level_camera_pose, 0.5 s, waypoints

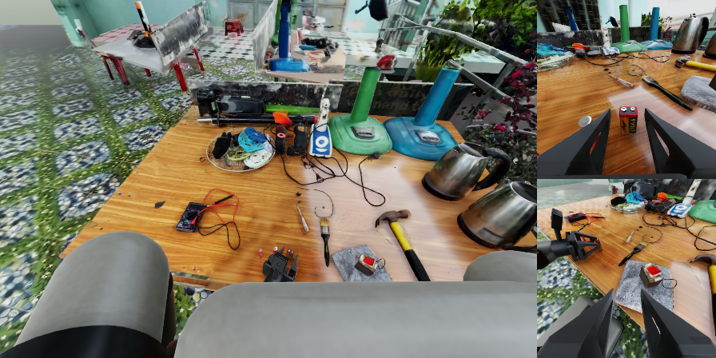R 310 617 181, -48 41 77, 85 1 53, 37. L 72 699 323, 49 12 86, 87 1 -50, 48. Base. Camera 739, 0 72 70, 100 0 0
R578654295452541577585501553037 L518675331549512586587501450048 B500500500

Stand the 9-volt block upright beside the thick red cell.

R577654295451541577585501553039 L515665325550516585586500450049
